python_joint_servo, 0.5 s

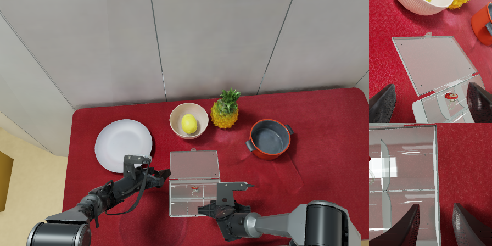R joints 71 106 -43 -46 35 113, 184 -65 41, 40 -3 -92, -8 -100 0, 33. L joints -5 95 -25 68 -41 -75, 294 134 114, 46 -66 -60, -33 -75 57, 71. Camera 7 54 1024, 45 -2 -89, -9 -100 -2
right.servo_j([1.243, 1.853, -0.754, -0.797, 0.619, 1.970])
right.gripper.move(0.033)
left.servo_j([-0.092, 1.659, -0.445, 1.187, -0.721, -1.305])
left.gripper.move(0.071)

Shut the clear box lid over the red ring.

right.servo_j([1.243, 1.853, -0.751, -0.802, 0.613, 1.974])
right.gripper.move(0.018)
left.servo_j([-0.103, 1.661, -0.447, 1.170, -0.716, -1.293])
left.gripper.move(0.072)
